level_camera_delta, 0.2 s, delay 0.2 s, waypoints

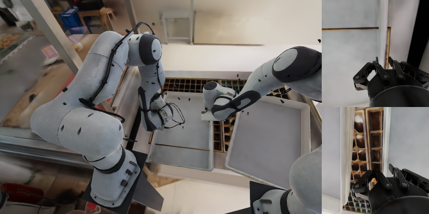R 234 955 575, 15 99 -3, -97 15 18, 42. L -160 960 560, -12 99 2, -97 -12 19, 43. Camera 1012, -10 79 60, 99 13 0

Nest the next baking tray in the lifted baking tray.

R507474499500501500499 L507474498500502500499
